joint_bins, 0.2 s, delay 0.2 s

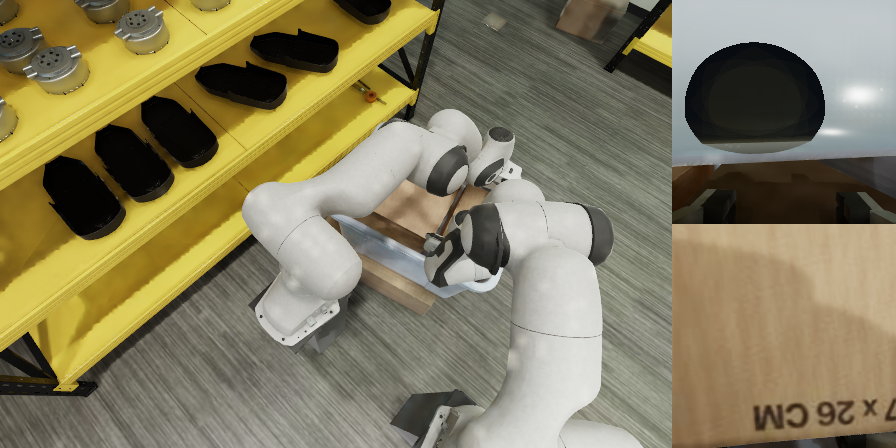R joints 42 64 -7 -115 -13 174 86, 400 22 228, 2 -14 -99, 19 -97 15, 56. L joints -2 85 -12 -63 4 151 27, 695 98 238, 6 -18 -98, 20 -96 19, 54. Camera -146 26 1377, 31 29 -91, 68 -73 0

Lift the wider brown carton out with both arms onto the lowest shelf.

131 111 126 116 127 125 128 184 131 111 127 112 127 126 128 184
